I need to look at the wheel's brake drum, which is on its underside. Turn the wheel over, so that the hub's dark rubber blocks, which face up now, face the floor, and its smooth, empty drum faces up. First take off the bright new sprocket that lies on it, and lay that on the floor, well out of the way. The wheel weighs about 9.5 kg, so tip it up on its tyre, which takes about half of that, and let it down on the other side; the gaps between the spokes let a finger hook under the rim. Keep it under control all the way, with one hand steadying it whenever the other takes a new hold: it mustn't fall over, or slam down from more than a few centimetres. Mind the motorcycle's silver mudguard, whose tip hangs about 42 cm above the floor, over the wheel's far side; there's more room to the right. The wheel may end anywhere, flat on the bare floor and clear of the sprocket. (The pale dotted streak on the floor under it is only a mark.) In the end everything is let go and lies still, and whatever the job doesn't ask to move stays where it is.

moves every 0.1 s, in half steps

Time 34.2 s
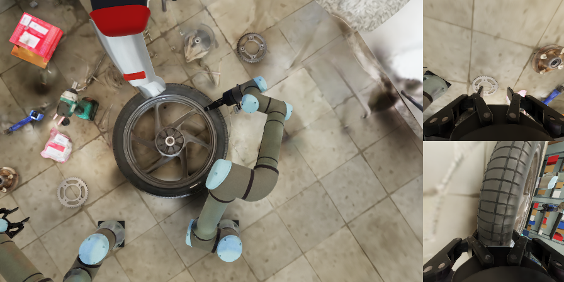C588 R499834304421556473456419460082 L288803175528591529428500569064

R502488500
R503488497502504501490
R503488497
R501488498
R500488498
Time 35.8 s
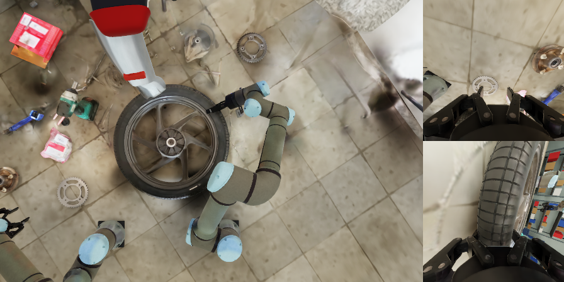C588 R502834301420555476455419462082 L288803175528591529428500569064

R500488500
R500488500
R499490502
R499490502
R499490502
R497490503
R497490503
R497490503
R497490503
R497490503
R497488505
R497488505
R497488503
R497490503
R497490503
R497490505
R497490505
R499490502
R500490500
R503490495500504502490
R504490493
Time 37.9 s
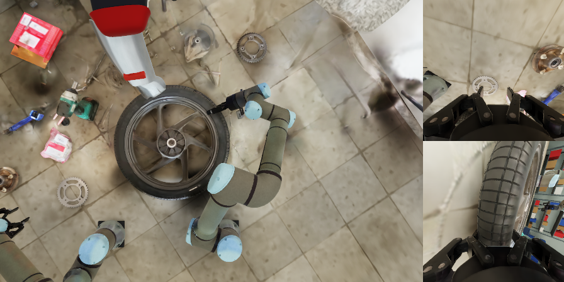C588 R503834299420556477454419462082 L288803175528591529428500569064

R508490490500506502490
R508488490
R509488487500506500490
R507488488500506500490
R509490487500506500490
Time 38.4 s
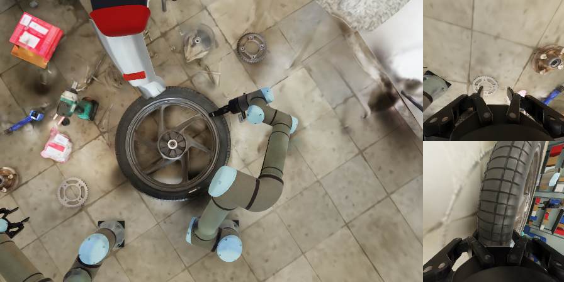C588 R506834296420556480453419464082 L288803175528591529428500569064

R511492487500506502490
R511490487500506502490
R509490485502506501490
R507488488502506501490
R509490487502506501490
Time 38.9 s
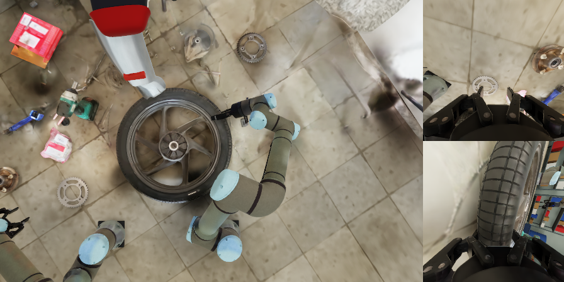C588 R508834292419556483452419466082 L288803175528591529428500569064

R509492487500506502490
R509490485500506500490
R507490486500506500490
R509490485500506500490
R509492485500506502490
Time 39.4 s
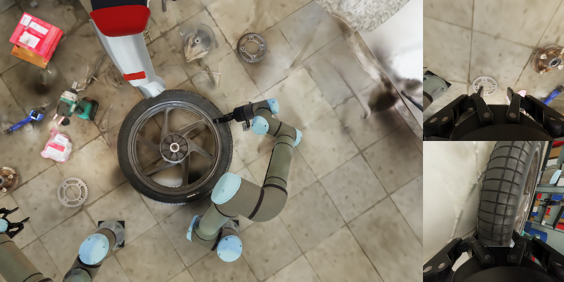C588 R511834289418556486451419468082 L288803175528591529428500569064

R509492485500506502490
R509492485502506501490
R507490488502506501490
R507490486502506500490
R507492486500506500490
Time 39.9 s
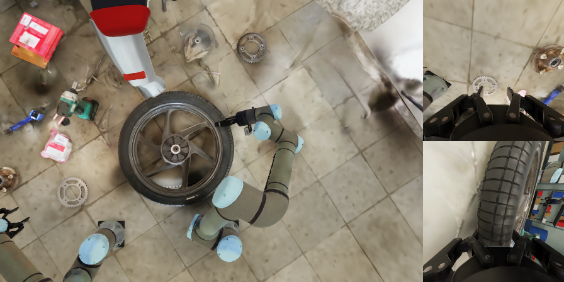C588 R514834284418556490449420469082 L288803175528591529428500569064

R509492485500508502490
R509494485500506502490
R509492485500506502490
R507492486500506500490
R507492486500506500490
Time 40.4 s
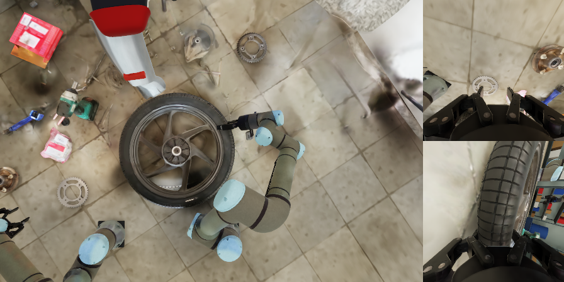C588 R516834280417556493448419472082 L288803175528591529428500569064

R507492486500506500490
R506492484500506502490
R508492484500506502490
R508492484502506501490
R507492486502506501490
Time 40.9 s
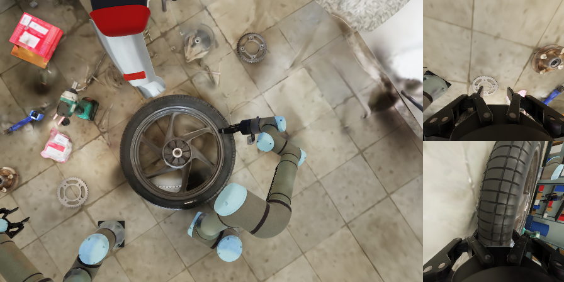C588 R518834276417556496447419474082 L288803175528591529428500569064

R507494486502506501490
R505494486500506500490
R502492491
R502492493
R502494493500504502490
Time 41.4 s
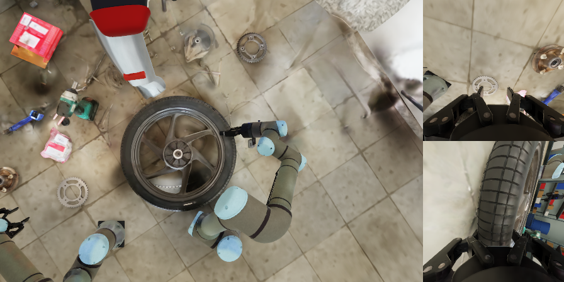C588 R520834273417556498446419475082 L288803175528591529428500569064

R503494489
R504494491
R502492493500504502490
R502494493
R501494496
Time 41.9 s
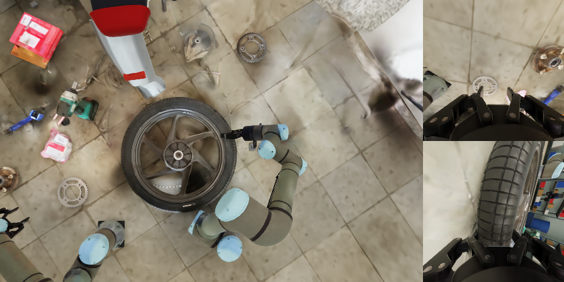C588 R521834270417556500446419476082 L288803175528591529428500569064

R500494498500504500490
R499492496
R501492496
R500494498
R500494498
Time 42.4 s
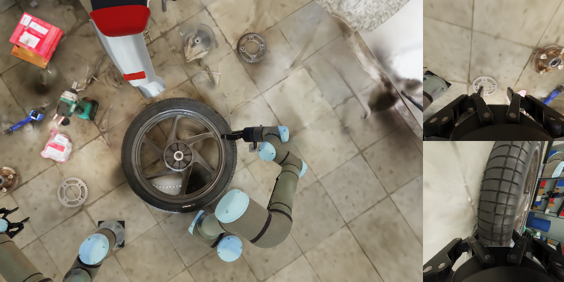C588 R521834269417556501445419477082 L288803175528591529428500569064

R500494498502502501490
R500496498
R499498502
R497498505
R497500505
R497502505
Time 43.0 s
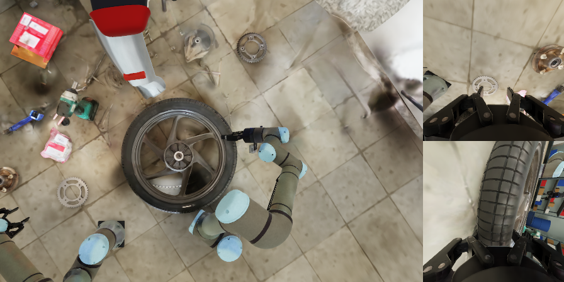C588 R522834268417556502445419477082 L288803175528591529428500569064

R497502503
R499502502
hold
R498502500
hold
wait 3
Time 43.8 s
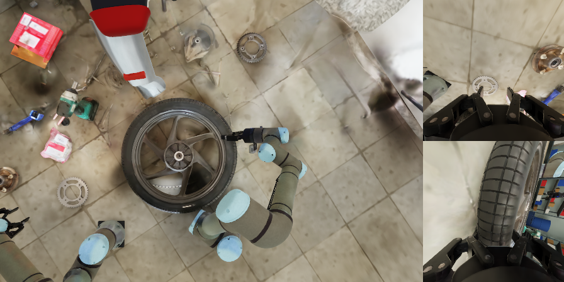C588 R522835268417556502445419477082 L288803175528591529428500569064

R499500502498500500514
R499500502498500500506
R499500502498500500506
hold
hold
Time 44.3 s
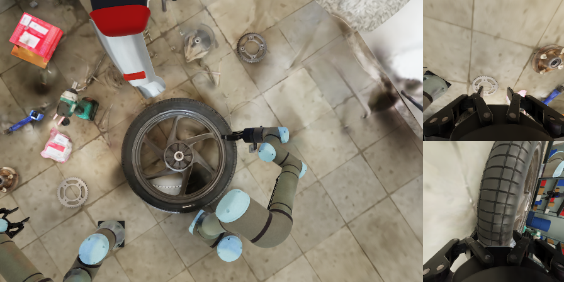C588 R522835268417556502446419478088 L288803175528591529428500569064

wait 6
R506496499
R512490499
R529482499
R537474499
R549460498
R551448498
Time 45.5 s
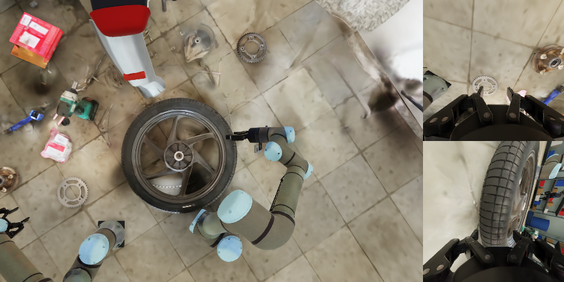C588 R529830268417555501446419478088 L288803175528591529428500569064

R525422494503502489500
R493404489507504478500
R445408485510506458500
R418426483512508448500
R382442480511508444500
